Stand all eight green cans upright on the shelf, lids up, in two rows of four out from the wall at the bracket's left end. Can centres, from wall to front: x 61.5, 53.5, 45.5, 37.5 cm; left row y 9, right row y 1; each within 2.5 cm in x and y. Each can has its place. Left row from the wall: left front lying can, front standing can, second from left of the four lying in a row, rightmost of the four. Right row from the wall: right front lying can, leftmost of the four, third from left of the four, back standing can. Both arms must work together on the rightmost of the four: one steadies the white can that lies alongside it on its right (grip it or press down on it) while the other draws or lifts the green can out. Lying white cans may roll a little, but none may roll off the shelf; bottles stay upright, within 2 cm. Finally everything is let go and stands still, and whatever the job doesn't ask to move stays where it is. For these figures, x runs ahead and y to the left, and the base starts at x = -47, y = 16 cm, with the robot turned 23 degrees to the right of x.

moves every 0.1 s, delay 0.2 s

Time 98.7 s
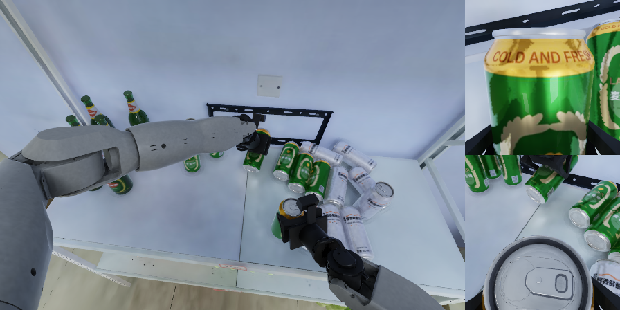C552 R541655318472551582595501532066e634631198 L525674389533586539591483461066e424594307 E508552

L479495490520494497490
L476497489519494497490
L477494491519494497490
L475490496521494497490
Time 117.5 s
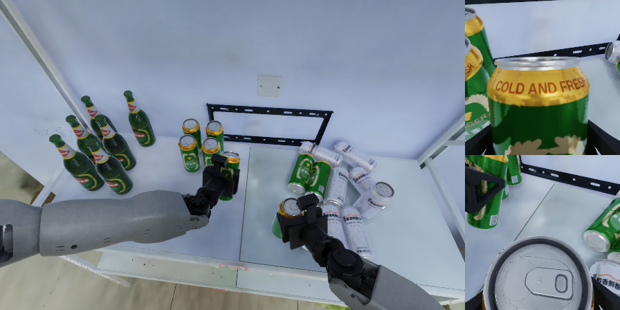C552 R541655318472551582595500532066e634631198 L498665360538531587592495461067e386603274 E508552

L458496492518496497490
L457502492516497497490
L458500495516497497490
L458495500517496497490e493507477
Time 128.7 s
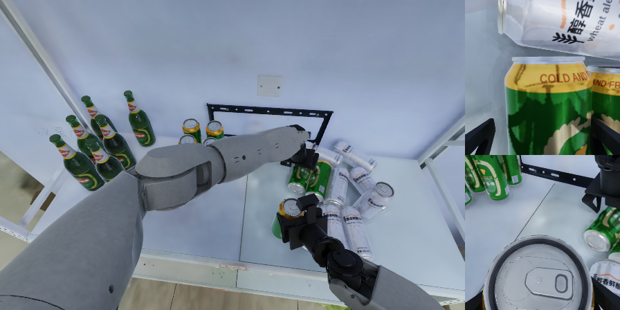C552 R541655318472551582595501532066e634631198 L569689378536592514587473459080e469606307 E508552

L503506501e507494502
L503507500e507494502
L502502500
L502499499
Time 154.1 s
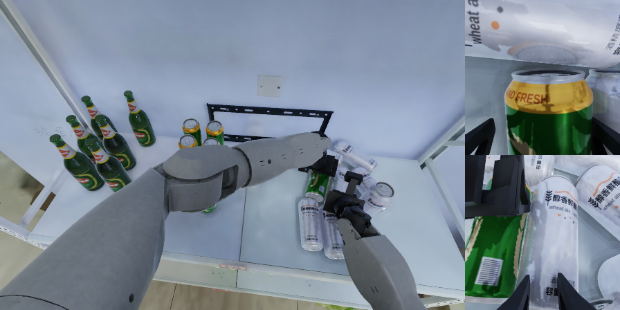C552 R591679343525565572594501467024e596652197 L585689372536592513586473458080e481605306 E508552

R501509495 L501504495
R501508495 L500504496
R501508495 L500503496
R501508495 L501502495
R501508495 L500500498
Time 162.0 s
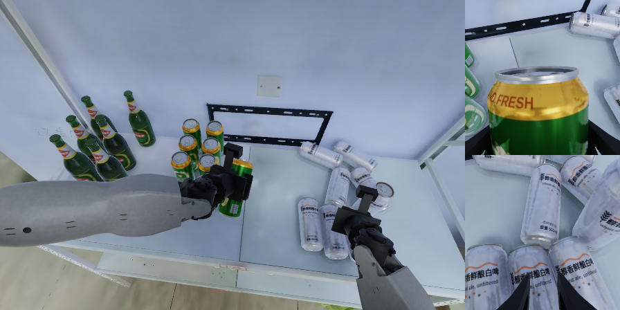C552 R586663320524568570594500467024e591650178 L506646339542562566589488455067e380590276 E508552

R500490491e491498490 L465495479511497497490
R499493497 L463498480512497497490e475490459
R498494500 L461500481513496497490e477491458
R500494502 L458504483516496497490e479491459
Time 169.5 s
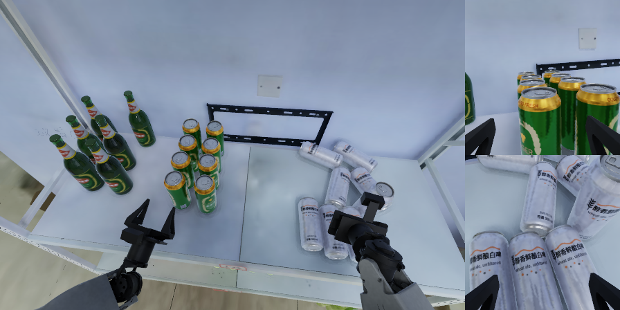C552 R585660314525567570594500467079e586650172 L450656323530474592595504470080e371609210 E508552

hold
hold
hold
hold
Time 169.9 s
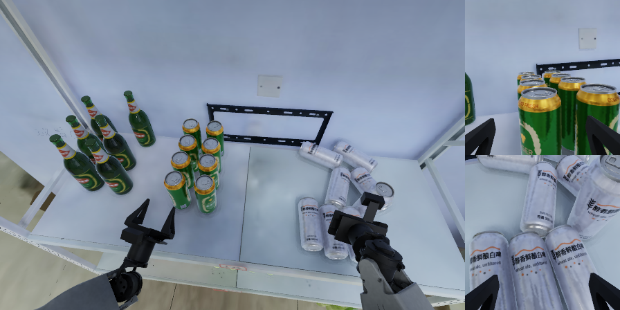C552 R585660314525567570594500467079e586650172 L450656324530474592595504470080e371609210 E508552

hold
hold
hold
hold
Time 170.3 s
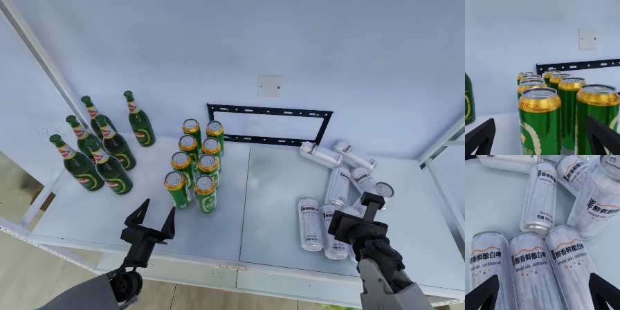C552 R585660314525567570594500467079e586650172 L450656324530474592595504470080e371609210 E508552

hold
hold
hold
hold
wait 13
done
